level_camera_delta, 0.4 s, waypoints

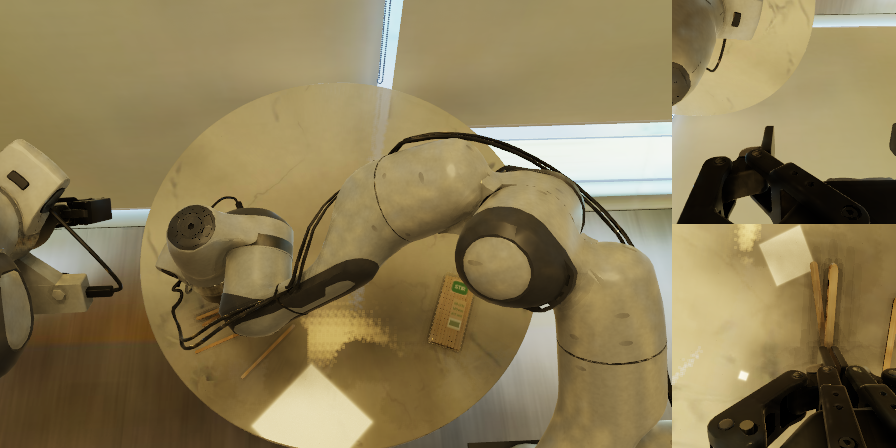R -197 1092 341, 0 100 0, 40 0 -92, 4. L -350 705 350, -2 85 52, -100 0 -5, 87. Camera 1117, 0 91 42, 100 0 0

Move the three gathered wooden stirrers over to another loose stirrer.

R502507502500500500496 L500500500500500500501
